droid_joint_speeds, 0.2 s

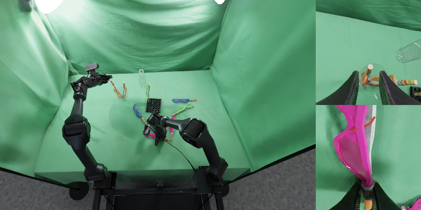R joints 51 121 -78 -5 66 -16, 220 -44 14, -8 -23 -97, 94 -34 0, 10. L joints 8 111 -99 -27 43 12, 532 304 218, 65 -24 -72, -1 -95 32, 28. Camera -170 -18 1026, 53 0 -85, -2 -100 -2

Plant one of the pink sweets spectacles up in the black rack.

[-0.22, -0.33, 0.34, 0.36, -0.44, -0.18, 1.00, 0.00, 0.00, 0.00, 0.00, 0.00, 0.00, 0.72]
